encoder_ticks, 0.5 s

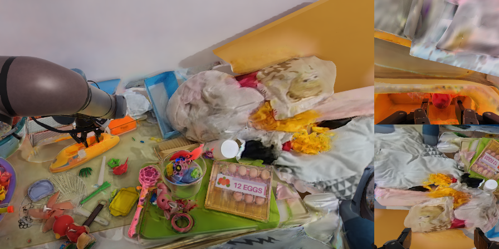R joints 45 -127 110 -95 -70 -42, 374 -477 636, 49 -1 -87, -2 100 -2, 88. L joints 75 -32 77 -135 -90 142, 747 360 61, 0 0 -100, 40 -92 0, 42. Camera -198 194 964, 72 -16 -67, -22 -97 0
2559,600,3299,969,1248,1575,88,2900,1679,2923,513,1026,3664,42

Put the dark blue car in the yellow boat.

2559,600,3299,969,1248,1575,88,2864,1552,3039,536,1006,3553,60
